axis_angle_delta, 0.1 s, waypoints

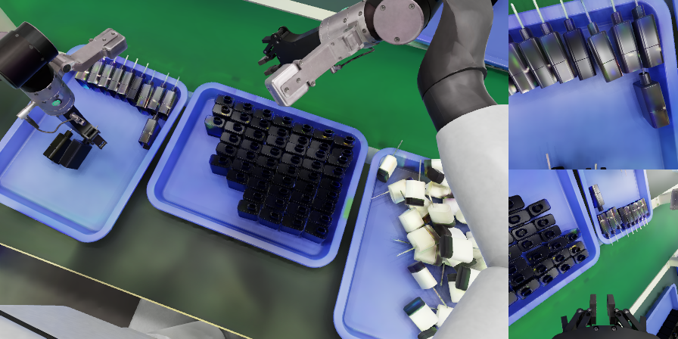R 537 -12 221, 0 66 -75, 37 70 62, 13. L 361 310 64, -1 1 -100, -28 -96 0, 11. Camera 156 -113 763, 33 11 -94, 32 -95 0

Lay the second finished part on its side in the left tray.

right position: 0.3 -0.2 0.4; rotation: -0.25 -0.73 -0.63 0.7; gripper: 1.4
left position: -0.1 0.8 -1.3; rotation: 0.09 0.52 0.85 5.5; gripper: 0.0
